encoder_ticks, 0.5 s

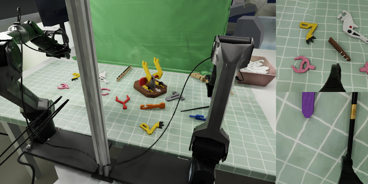R joints -7 113 -82 0 62 52, 384 -342 62, 1 0 -100, -85 -52 -1, 32. L joints 28 55 -45 -26 41 32, 275 369 228, 75 7 -66, 10 -99 0, 42. Camera -390 -207 531, 81 25 -54, 29 -96 0
1967,3330,1110,2045,2753,2643,32,2368,2668,1537,1754,2517,2411,42

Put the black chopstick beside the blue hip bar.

1968,3350,1149,2045,2695,2646,31,2368,2668,1537,1758,2515,2409,43
